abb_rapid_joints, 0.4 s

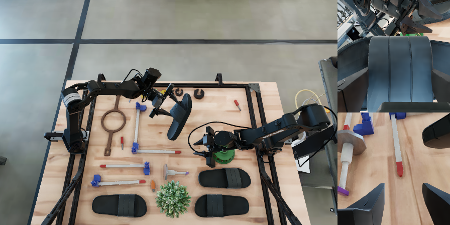R joints 6 82 20 26 5 9, -19 -111 76, 1 82 -57, 99 -7 -8, 38. L joints 34 114 69 7 55 71, 145 -14 155, -44 -83 -34, -59 55 -59, 62. Camera -294 14 1054, 43 0 -90, 1 -100 0
T_ROB_R: MoveAbsJ [6.5,82.3,20.4,26.0,5.2,9.0], vmax, fine, tool0;
T_ROB_R: g_MoveTo 38.3;
T_ROB_L: MoveAbsJ [33.7,113.8,69.0,6.5,55.3,71.2], vmax, fine, tool0;
T_ROB_L: g_MoveTo 61.9;

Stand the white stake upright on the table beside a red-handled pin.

T_ROB_R: MoveAbsJ [26.7,95.1,29.6,25.6,21.9,17.2], vmax, fine, tool0;
T_ROB_R: g_MoveTo 38.0;
T_ROB_L: MoveAbsJ [28.9,108.0,72.5,-17.1,40.7,51.4], vmax, fine, tool0;
T_ROB_L: g_MoveTo 21.4;
